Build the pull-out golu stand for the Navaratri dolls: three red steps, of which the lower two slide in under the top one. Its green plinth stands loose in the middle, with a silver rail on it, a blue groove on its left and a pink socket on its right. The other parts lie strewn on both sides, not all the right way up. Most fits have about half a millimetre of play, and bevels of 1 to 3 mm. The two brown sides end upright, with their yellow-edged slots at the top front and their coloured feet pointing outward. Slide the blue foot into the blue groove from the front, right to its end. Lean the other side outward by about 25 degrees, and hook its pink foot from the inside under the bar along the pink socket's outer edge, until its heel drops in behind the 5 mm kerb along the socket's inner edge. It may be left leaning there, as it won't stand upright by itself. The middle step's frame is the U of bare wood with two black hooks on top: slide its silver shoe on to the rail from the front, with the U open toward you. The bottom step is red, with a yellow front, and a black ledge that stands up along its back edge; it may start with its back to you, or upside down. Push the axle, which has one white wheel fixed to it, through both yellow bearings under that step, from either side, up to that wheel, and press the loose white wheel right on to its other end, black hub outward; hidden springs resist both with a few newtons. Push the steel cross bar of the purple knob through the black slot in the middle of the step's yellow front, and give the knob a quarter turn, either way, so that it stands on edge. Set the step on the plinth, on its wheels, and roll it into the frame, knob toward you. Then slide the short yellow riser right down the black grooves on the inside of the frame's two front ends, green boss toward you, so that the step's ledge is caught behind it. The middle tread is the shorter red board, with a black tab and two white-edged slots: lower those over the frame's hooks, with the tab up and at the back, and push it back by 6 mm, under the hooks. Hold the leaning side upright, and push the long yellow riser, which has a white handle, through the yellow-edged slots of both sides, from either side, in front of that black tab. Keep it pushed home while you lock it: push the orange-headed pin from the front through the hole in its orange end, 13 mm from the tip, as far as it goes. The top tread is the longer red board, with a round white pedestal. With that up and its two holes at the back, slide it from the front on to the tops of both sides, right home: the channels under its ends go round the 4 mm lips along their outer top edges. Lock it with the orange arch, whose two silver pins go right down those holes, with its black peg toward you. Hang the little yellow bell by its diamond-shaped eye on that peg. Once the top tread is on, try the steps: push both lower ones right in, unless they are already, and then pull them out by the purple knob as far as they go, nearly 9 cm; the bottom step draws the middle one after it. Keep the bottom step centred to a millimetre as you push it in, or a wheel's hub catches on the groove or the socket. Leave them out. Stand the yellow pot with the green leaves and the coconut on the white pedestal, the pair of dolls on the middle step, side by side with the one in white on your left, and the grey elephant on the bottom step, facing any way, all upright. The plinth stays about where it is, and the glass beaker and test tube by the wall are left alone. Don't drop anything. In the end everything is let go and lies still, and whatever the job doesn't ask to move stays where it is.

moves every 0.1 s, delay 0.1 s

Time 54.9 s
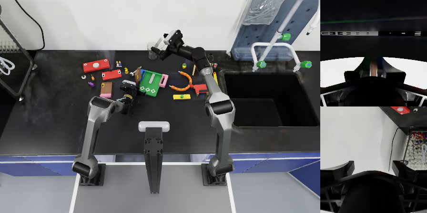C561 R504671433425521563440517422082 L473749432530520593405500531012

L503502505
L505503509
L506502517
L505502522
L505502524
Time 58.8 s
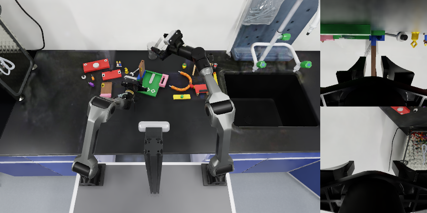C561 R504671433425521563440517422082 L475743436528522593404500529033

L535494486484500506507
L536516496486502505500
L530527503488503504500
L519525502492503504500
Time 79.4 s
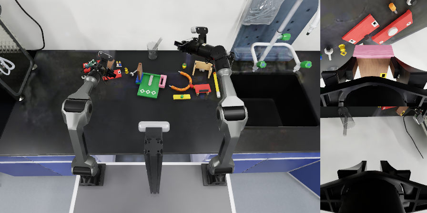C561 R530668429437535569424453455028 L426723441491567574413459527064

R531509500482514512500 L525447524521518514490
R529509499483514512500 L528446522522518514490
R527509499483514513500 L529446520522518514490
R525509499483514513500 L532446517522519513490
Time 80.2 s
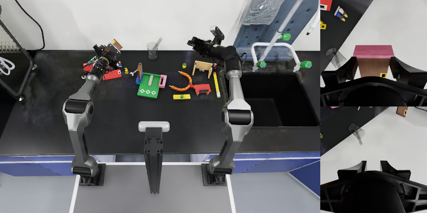C561 R544668427445544572437422499028 L438701452504538592439427533064

R514510499485512516500 L541457508520520513490
R511509499485512517500 L544460505519520513490
R509509499485511517500 L545462503519520512490
R505508499485510518500 L546465501518520512490
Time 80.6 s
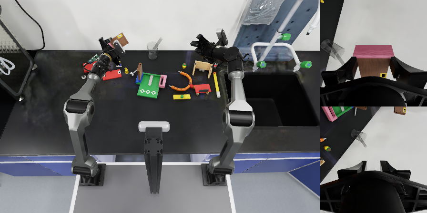C561 R546668425447545571451415517028 L446692454515526595455416530064

R504508499485510519500 L546468499518520512490
R502508499485510519500 L547471497517520511490
R501508499485509519500 L548473494517521511490
R497508499485508519500 L548475492516521511490
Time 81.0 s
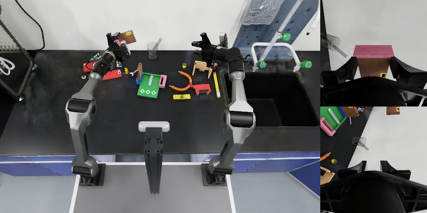C561 R546668424444545570474411537028 L458685455532513594476405521064

R493508499485507519500 L548477490516521511490
R491508499485507519500 L548480487515520510490
R490508498485506520500 L548483485514520510490
R488509498485505520500 L548486483514520510490
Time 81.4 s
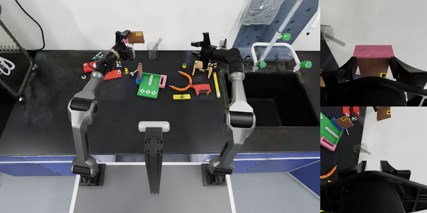C561 R544668423441544568496415552028 L471681453549506587494401510064

R488509499485505520500 L547488482513520509490
R487511500484505520500 L546491480513520509490
R486512501483504520500 L545493479512519509490
R485511501483504520500 L540493479512517508490
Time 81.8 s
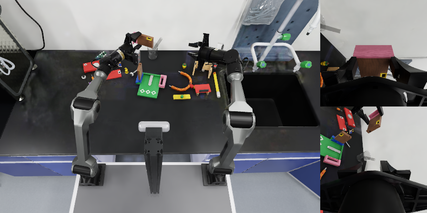C561 R540668422436540565517425564028 L484680448566504575509401497064

R484511501483503520500 L534490479511515506490
R482512501482503520500 L530491481509513505490
R481513501482502520500 L527493482507512503490
R481513503481503521500 L523495485505510501490
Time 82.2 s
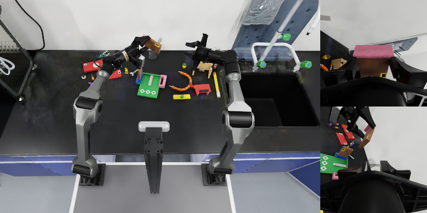C561 R535667421431536563533439572028 L492680443576504565519403485064

R482513504482503521500 L519496488503508500490
R481514506481503520500 L513494494502504498490
R481514507482503520500 L508492497500502496490
R480512507482502519500 L505491499500500495490
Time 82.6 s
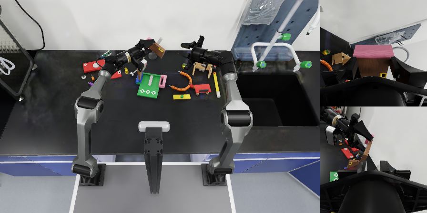C561 R529667421425531559548463580028 L497681439581506558523405478064

R481510507484501518500 L503491500499500494490
R486510506488501513500 L503491500499500494490
R488510507491501510500 L503491500498500494490
R490510507492501508500 L503491500499500495490
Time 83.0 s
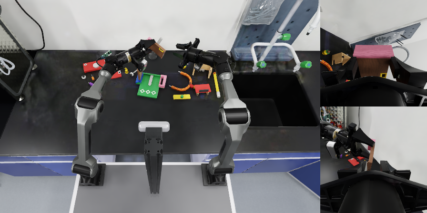C561 R524668422422527557553481582028 L497681439581505558522405478064

R490512508492501508500 L502493500499500496490
R491511507493500506500 L501496500499500497490
R492510507494500505500
R492510507495500505500
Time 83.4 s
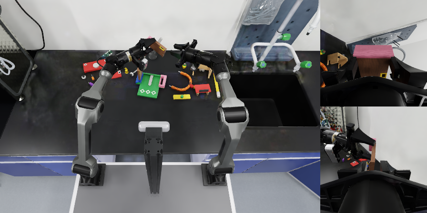C561 R521670424421526556555489583028 L498679439581502558518404479064

R492509507495500505500
R493509506496500504500
R495507505496500503500
R497506503498500502500
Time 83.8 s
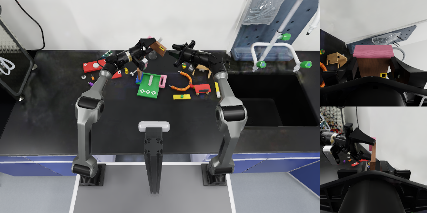C561 R520672425421525556556493582028 L498679439581502558518404479064

R498505503
R497505502
R497505502
R498505501
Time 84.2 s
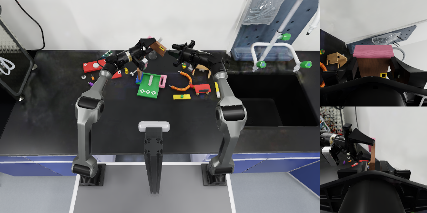C561 R519672426421525556557494582028 L498679439581502558518404479064

R499504501
hold
hold
hold
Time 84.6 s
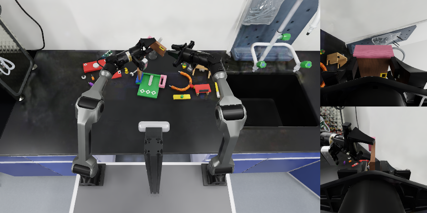C561 R519672426421524556556495582028 L498679439581502558518404479064

hold
R496502503
R491504507499502500500
R487505510
R486504512
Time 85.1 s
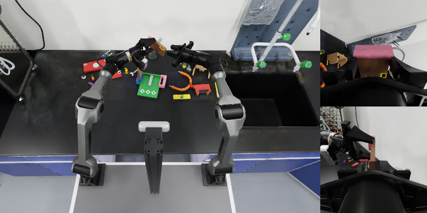C561 R517674428421525556557495582028 L498679439581502558518404479064

R486503512
R486502512
R487500512
R486500512
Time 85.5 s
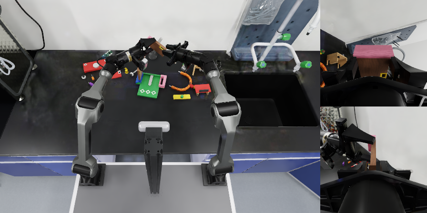C561 R511677432421525556557496582028 L498679439581502558518404479064

R487499511
R488498510
R492496508
R494495507
